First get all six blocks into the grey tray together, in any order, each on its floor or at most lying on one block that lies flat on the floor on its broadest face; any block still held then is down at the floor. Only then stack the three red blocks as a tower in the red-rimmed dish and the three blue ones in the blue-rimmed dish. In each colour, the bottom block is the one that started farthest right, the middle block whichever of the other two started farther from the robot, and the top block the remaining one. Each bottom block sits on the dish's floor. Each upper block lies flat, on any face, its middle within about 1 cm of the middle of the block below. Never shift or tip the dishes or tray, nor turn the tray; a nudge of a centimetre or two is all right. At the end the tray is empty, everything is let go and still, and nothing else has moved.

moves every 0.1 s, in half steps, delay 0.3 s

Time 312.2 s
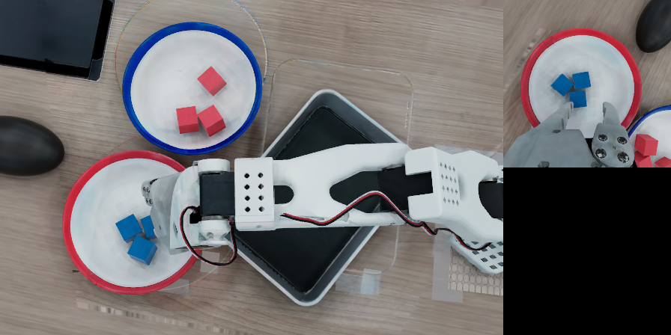C579 R475657268461592500530513406030

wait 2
R502514498501498496500
R503530493501498492500
R503534493501498494500
R504532497501498494500
R506528499501498494500
R508526499501500494500
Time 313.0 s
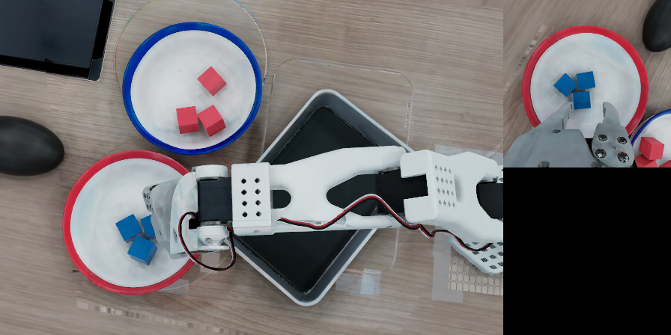C579 R474660267462592500531513406030

R502514510500504498495
R492502522501508504495
R493498519501506504480
R499500514500504500483
R499500508500504500489
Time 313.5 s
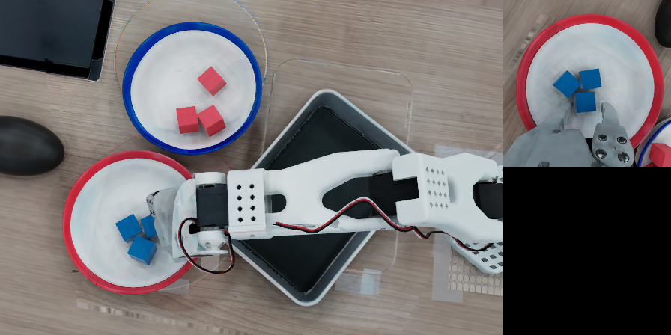C579 R475665266464593500532512406027

R499500508500502500489
R499500508500502500489
R502482512500504498490
R506464513500504498490
R526454518500508498490
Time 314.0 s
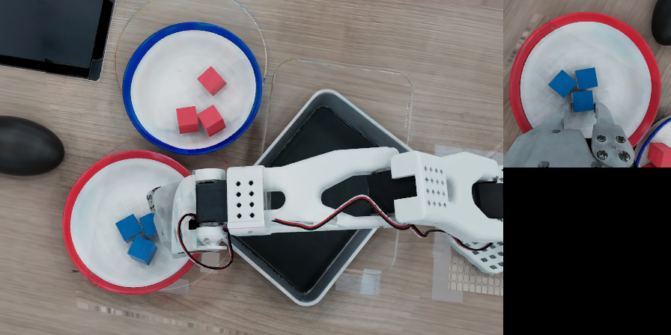C579 R475665267464593500531512406021

R539448523498512498490
R558456526497518505490
R570466528496522509490
R587476529494526511490
R597484529494530513490
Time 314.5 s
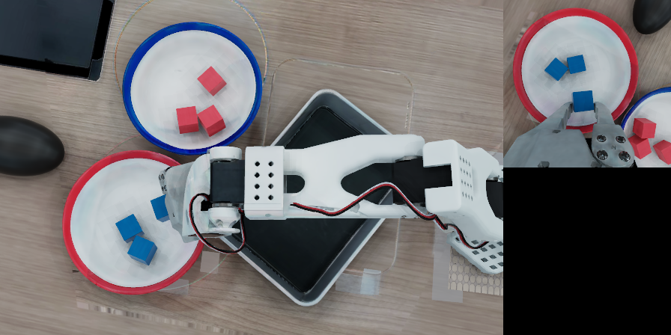C579 R481657271466594502525511404021

R607496529492536512490
R611502529492540514490
R612510526492544512490
R616518524491550508490
R603526518493548505490
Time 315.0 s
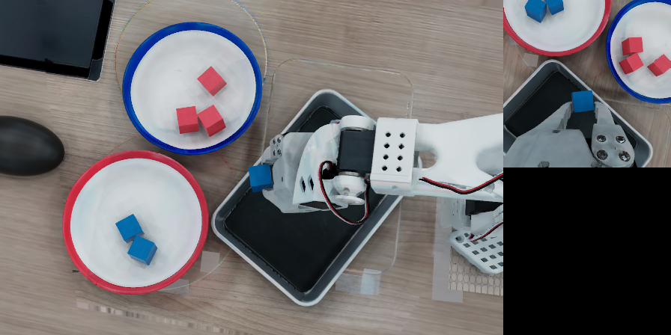C579 R505656277463593505500505400021

R590532514495546507490
R551532511500532510490
R518530511502518512490
R503514506503506506490
hold
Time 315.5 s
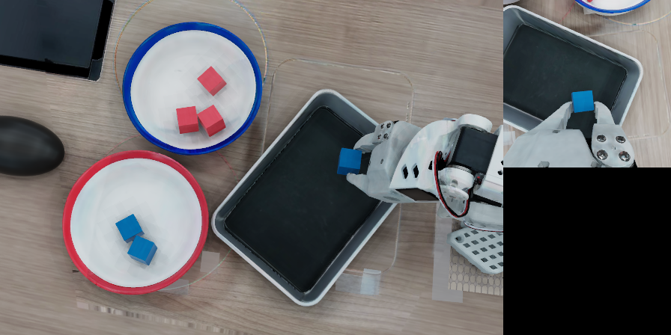C579 R526660281462592512470500405021

hold
hold
hold
R504508499498502500490
R509516496498504498490
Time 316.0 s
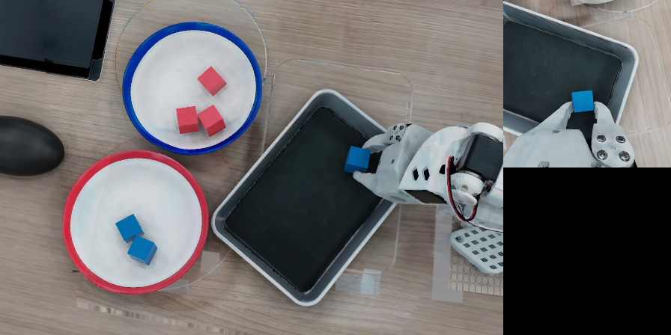C579 R527663282459590515465500406021

R504516499500502502490
R498514502
R496508501500500502505
R500506500
R497498492500494500514
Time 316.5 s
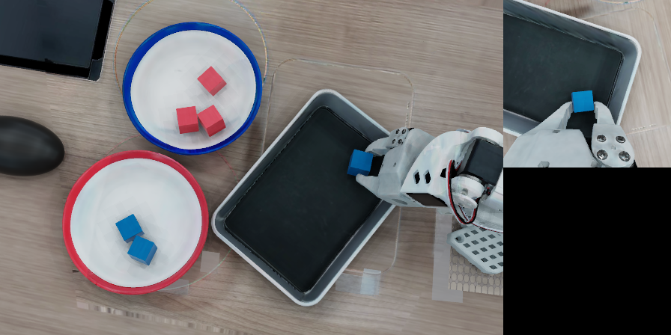C579 R528665282459590515464499407020

R494492487500488500509
R489472484498484498506
R485454484497484494500
R449456477493482497500
R419470468492478499500
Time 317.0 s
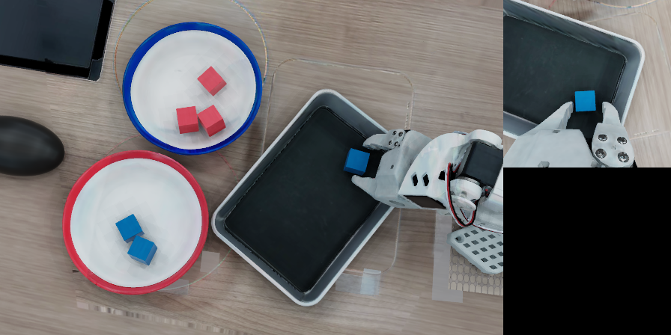C579 R527665281457589514467499406029

R396484456487482498500
R385488448486490499500
R378498443482502493500
R375504439480510491500
R377510439481514493500
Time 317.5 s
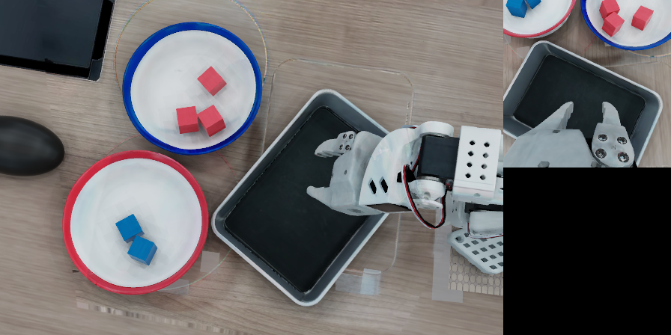C579 R512655276454589505477494403030

R380514440482516493500
R401520447486512490500
R413520455491510494500
R433526465493506495500
R446528473495504495500
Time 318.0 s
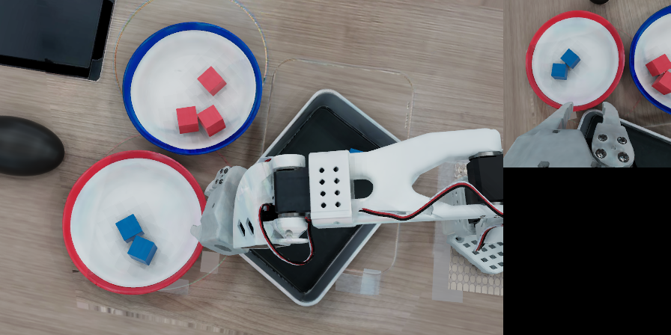C579 R484653266454589498466481408030

R472530483
R490532490500500498500
R501524494
R503508493
R499494492
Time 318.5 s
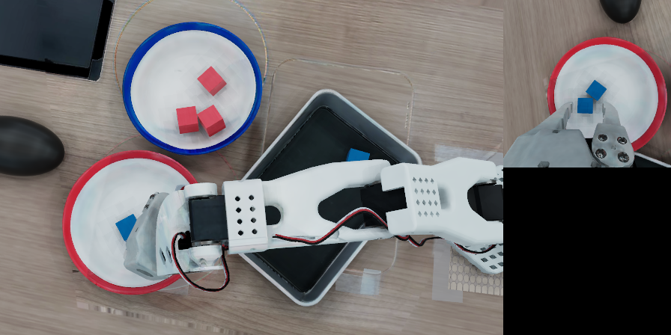C579 R471657261454589497461477411030

R499496492
R499500492
R499498492
R499498494
hold
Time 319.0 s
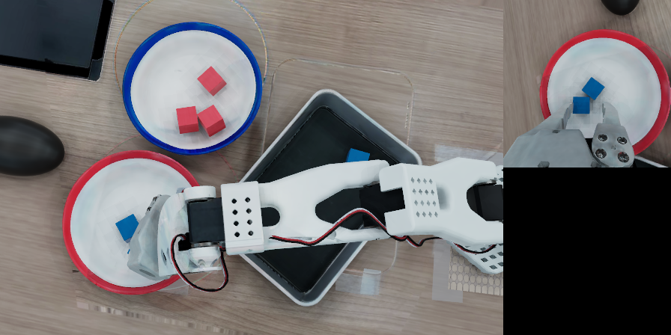C579 R472659261456590497461478411030

hold
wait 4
R503518495499500496500
R505536493501500492500
R507538493501498492500
R505534495501498494500
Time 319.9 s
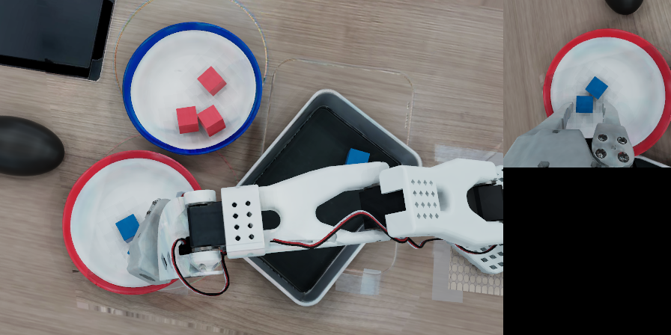C579 R471659260455589496462477411030

R502514510500504498492
R501502526500508500492
R500502522500508500482
R501502516500504500486
R500500510500502500490
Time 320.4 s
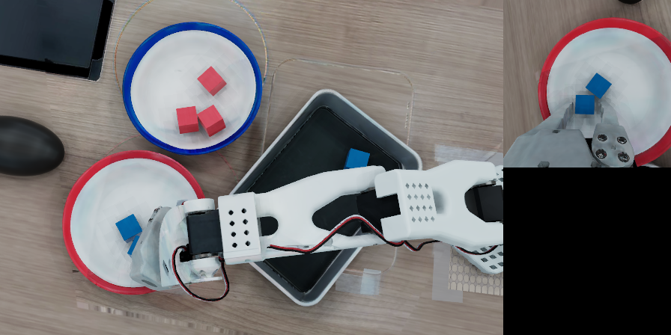C579 R472664259457590496461478411025

R499500508500502500490
R499500508500502500490
R503482493500496500490
R504464479500492502490
R517454481503486504490
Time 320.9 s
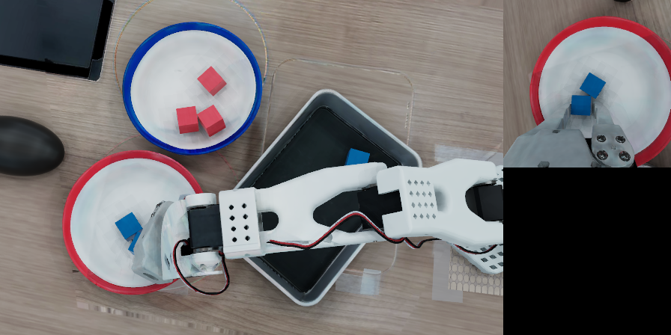C579 R472665261457590497460478411019

R528450487507482503490
R552462495509476503490
R569474500511472504490
R584484501513464506490
R588492502516460507490
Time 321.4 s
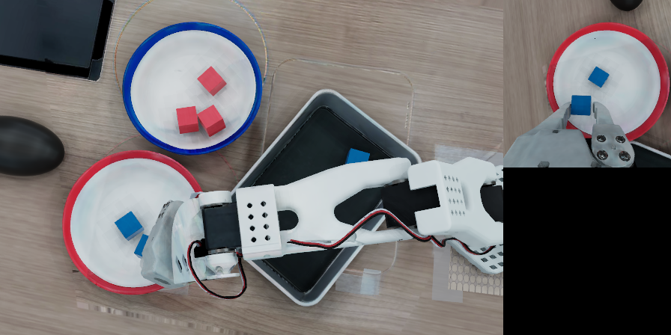C579 R476656260456590496467480408019

R596506505518458507490
R599514507516456509490
R580526504512468508490
R559532502507478507490
R532532498505488503490
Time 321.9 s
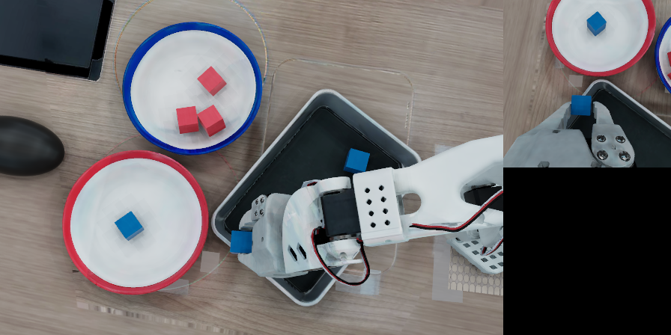C579 R499656261456590493499493400019

R510528498
R502516498
R506510497
R504504497
R504504497
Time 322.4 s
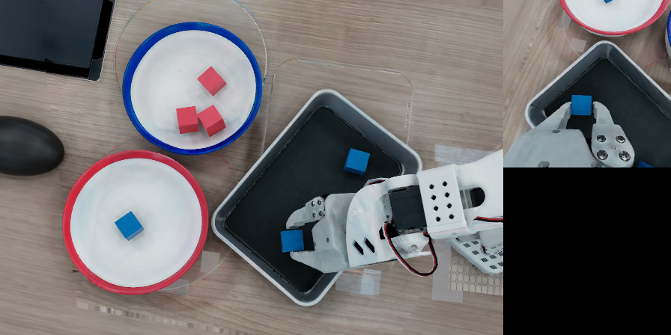C579 R508662262452587492512497401019

R504504497
R504504497
R504504497
hold
hold
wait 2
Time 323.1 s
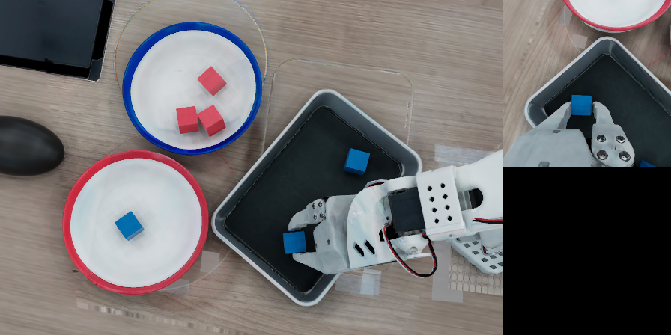C579 R509663262453588492513497401019

R496506501
R496514499502498500490
R498512498502498498505
R500506500
R497494496500498502514
R495486493499496504508
R486462502501500504505
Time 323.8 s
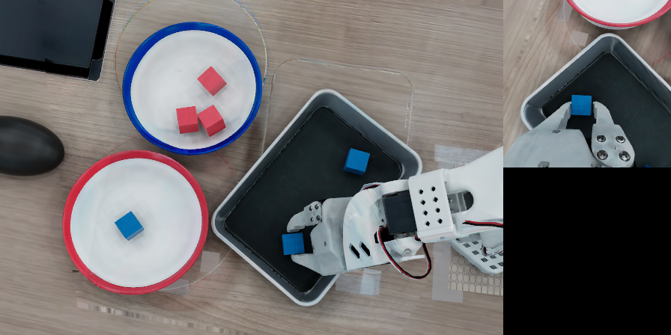C579 R509665262454588492513498401019

R480440514501504504500
R436442520510496508500
R402458522518486507500
R390484522524480500500
R389496524526474499500
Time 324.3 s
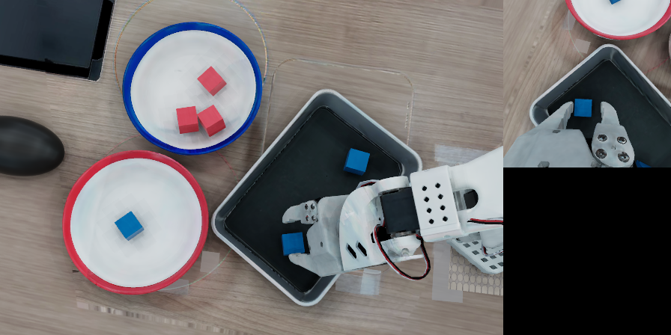C579 R505658262453588492517500401028

R398506522522476500500
R408512521520480500500
R427520511514484498500
R442524504510488498500
R470532505506494497500
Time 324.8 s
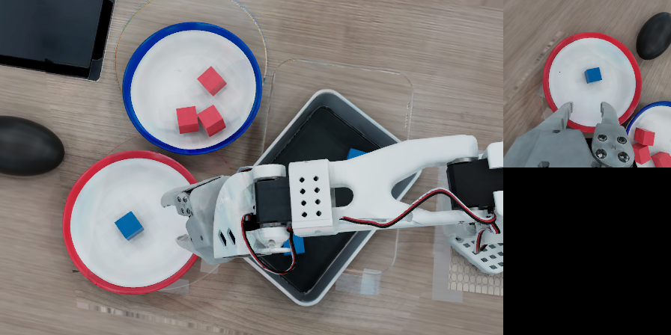C579 R478652265448586498538521410028

R491536508
R499518508
R499506508
R499500508
R499498508
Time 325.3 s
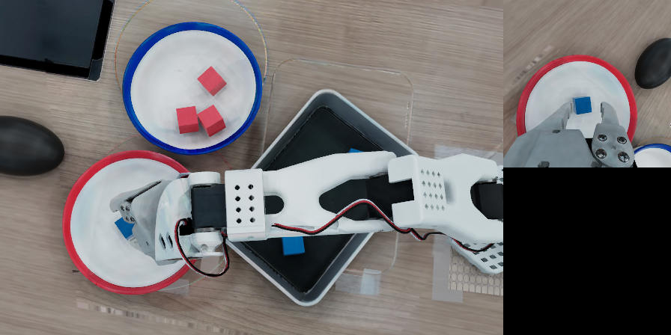C579 R468658265449586499546526415028

R498498511
R498498511
R499498506
hold
hold
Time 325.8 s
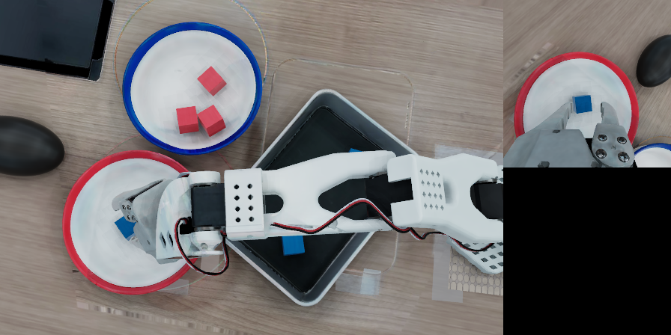C579 R468658266449586499545526415028

hold
R498512490498498500500
R498526478
R502534479
R504532487
R500516502499502496500
R500504512499506496500
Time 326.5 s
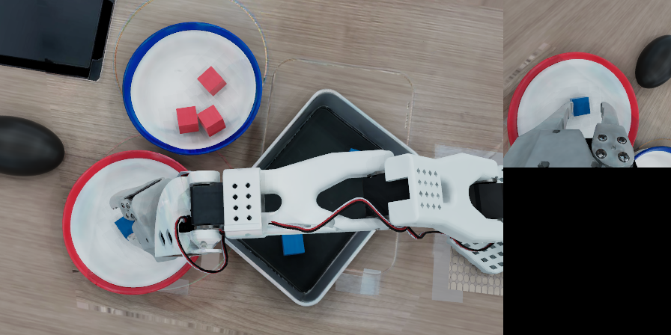C579 R467660266448585499545526415028

R499500508500504498481
R501500504500502498481
R504504501499502496487
R504504499499502496489
R502502500500502498489
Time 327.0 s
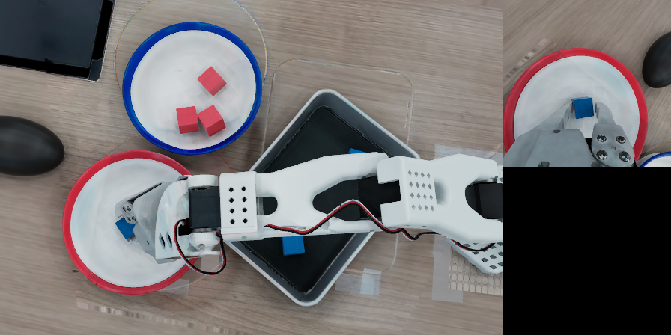C579 R467663266449586499545526414022

R502504500500500498489
R506474501500502498490
R511444502498504500490
R536442506494510501490
R559446510492516503490
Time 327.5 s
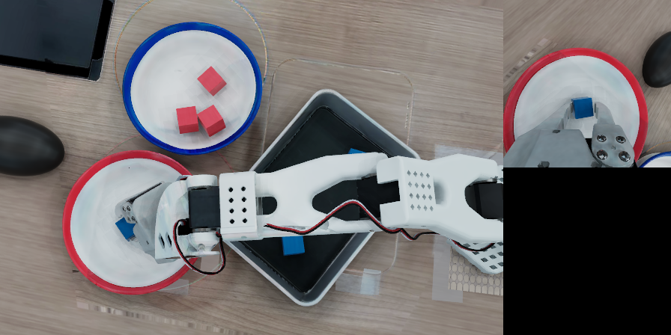C579 R467663266450587499545525414021

R585462511488522500490
R596468513486528501490
R608482515483532497490
R612490514484536499490
R614502514483536497490
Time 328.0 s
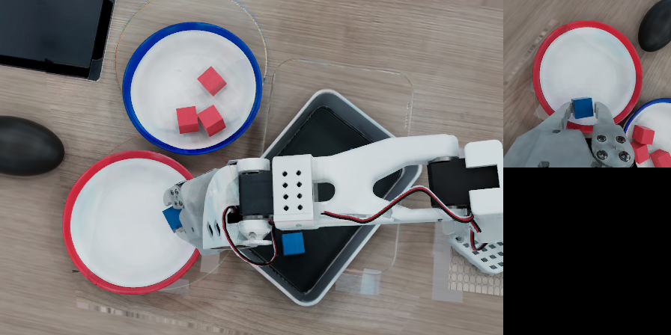C579 R482655268456590500534516408021

R616512514485536495490
R594522512489528498490
R571528510492522501490
R532526506497512505490
R503522504501504506490
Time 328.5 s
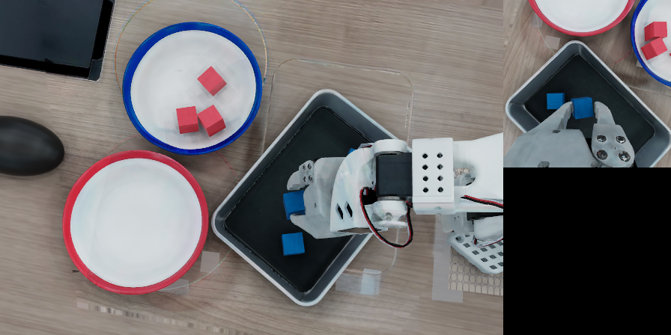C579 R511657271463593500506502400021

R494512501
R500504500
hold
hold
R498506500
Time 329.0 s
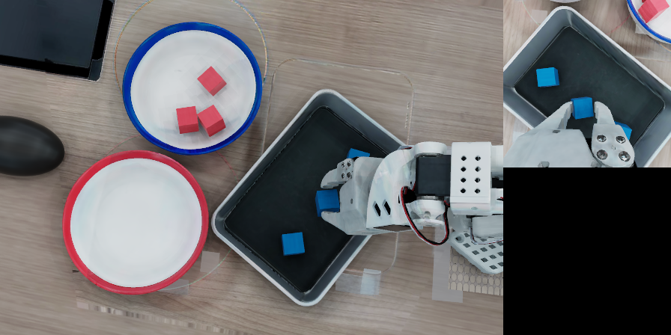C579 R517662272462592501498500400021

R498512500
R500510500500500500505
R502506500
R497494494500496502514
R492486489501492504509
R487460498505486503506
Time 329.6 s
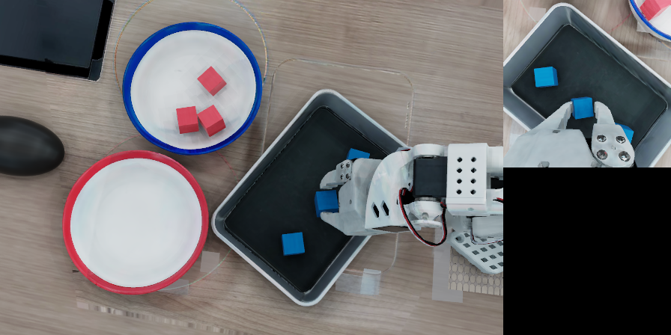C579 R517663272461592501498500400021

R488438510510480500500
R464446527528448497500
R448466540539420489500
R450490539541412480500
R455498534537410481500
